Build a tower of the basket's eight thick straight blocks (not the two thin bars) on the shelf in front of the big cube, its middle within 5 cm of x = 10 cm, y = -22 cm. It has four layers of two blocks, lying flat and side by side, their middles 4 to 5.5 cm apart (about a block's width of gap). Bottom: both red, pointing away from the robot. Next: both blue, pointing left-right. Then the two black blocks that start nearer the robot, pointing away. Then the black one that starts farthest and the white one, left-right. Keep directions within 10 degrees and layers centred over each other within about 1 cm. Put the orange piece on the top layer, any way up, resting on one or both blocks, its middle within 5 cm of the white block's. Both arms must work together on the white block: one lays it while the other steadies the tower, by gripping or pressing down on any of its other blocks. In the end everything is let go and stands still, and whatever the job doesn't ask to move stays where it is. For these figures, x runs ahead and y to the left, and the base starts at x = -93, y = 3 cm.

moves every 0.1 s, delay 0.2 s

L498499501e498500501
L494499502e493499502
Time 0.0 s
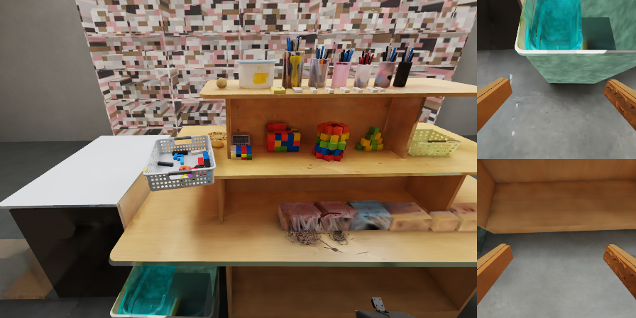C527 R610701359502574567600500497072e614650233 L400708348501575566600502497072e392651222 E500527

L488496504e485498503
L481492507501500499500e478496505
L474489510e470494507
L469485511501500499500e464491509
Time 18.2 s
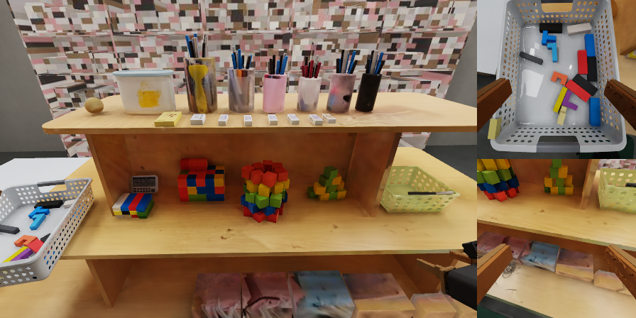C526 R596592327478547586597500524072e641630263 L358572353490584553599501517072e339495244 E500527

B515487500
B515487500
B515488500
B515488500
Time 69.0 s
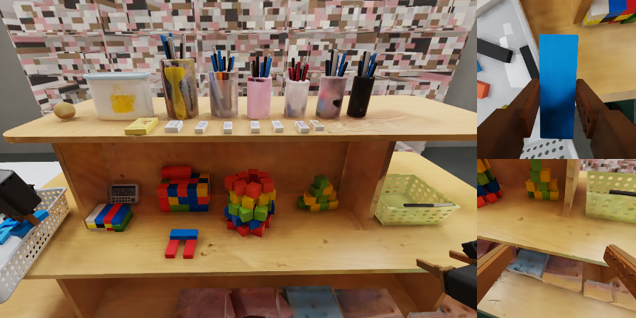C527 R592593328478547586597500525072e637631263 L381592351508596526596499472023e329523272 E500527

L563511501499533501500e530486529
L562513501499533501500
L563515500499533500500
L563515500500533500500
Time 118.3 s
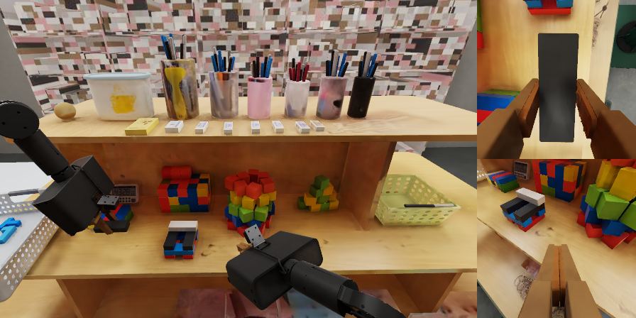C527 R497597338449547572582500558000e576628281 L426595350528595510504510401023e359504286 E500527

L555514503494502500500
L537515501496501500500e527516522
L521515500e512514514
L510508499
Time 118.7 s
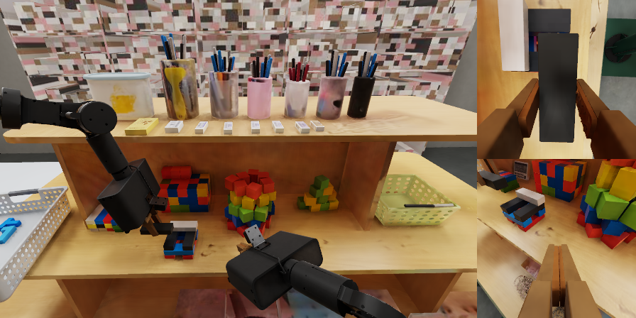C527 R498597338449547572582500558000e576628280 L452600352528596501500501400023e379507299 E500527

L502502500
hold
hold
hold
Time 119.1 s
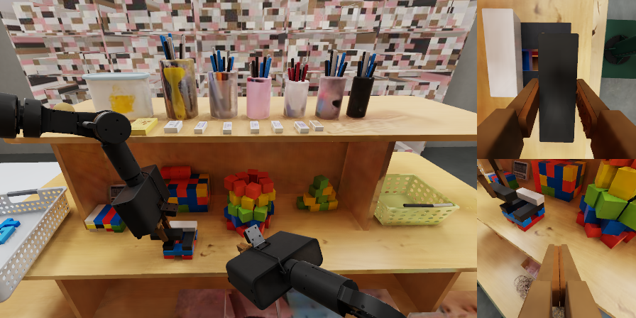C527 R497597338449547572582500558000e576628281 L454602351527596500501500400023e381509301 E500527

hold
L506503499
L512505499
L513507499
L512509499
L506510499
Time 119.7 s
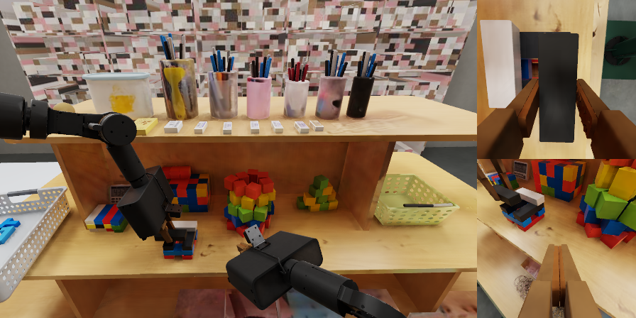C527 R497597338449547572582500558000e576628281 L457604351527596500501500400023e383510302 E500527

L501510500e498509505
L500505500499500500514e497508504
L500502499499501500513
L500500500500501500507
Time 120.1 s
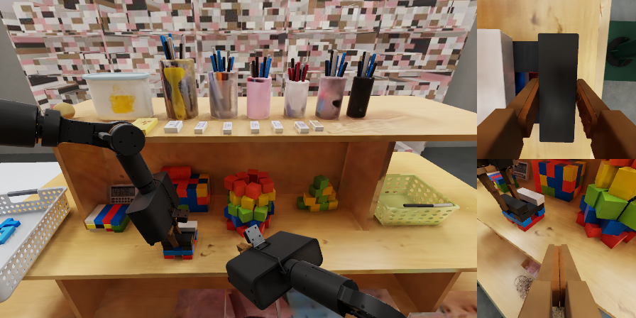C527 R497597338449547572582500558000e576628281 L459607351527596500501500400026e385512304 E500527

hold
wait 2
L499490500500499500500
L498480500
L475480500501484500504
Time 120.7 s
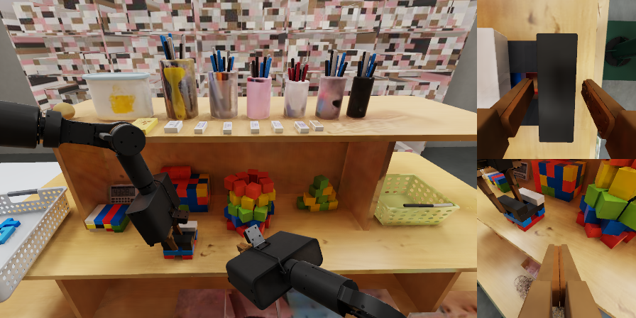C527 R497597338449547572582500558000e576628281 L459607351527596499500499400036e384512303 E500527

L452483499501469500500
L438486498500464500500
L434491499501461500500
L433492498501461500500
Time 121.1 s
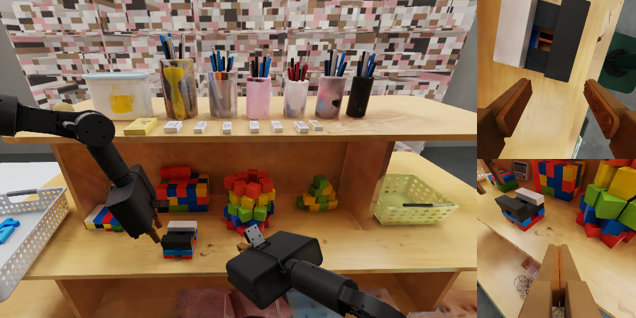C527 R497597338449547572582500558000e576628281 L442600351525596509539499408040e375502293 E500527

L432493498500461500500e484477464
L433492498500460500500e491478466
L435493498500461501500
L434494498501461501500
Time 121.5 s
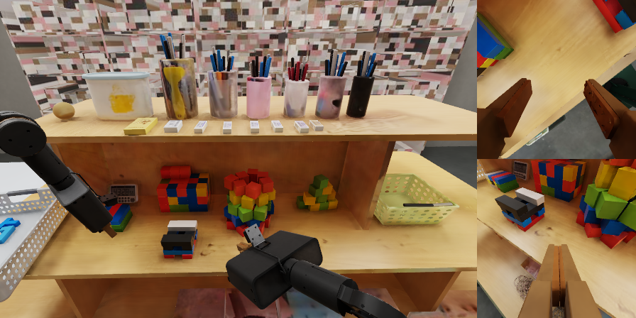C527 R497597338449547572582500558000e576628281 L416598350517596521581499441040e368491279 E500527

L434494497501460500500
L434495497500460500500
L434498497500461501500e510493495
L433501497500461501500e509497502
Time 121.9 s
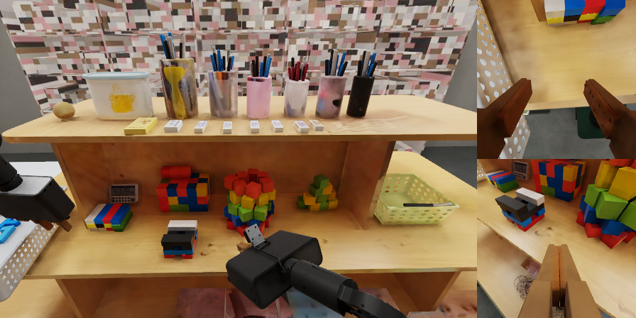C527 R497597338449547572582500558000e576628281 L384596349499596527600500507040e372483269 E500527

L435502497500461500500
L434505497500460500500
L434507497500461500500
L445522496499468501500
